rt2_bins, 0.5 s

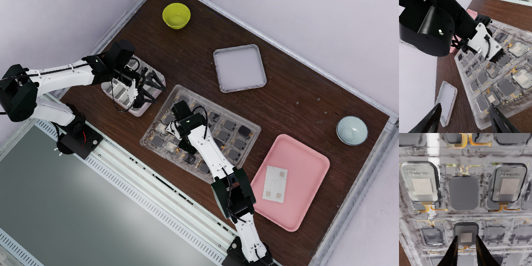R 208 9 31, 1 2 -100, 99 11 2, 23. L 255 190 154, 17 -89 -42, -62 23 -75, 64. Camera -17 -179 1175, 23 16 -96, 58 -81 0

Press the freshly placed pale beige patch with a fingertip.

0 129 130 129 130 127 128 199 128 128 128 128 128 128 81
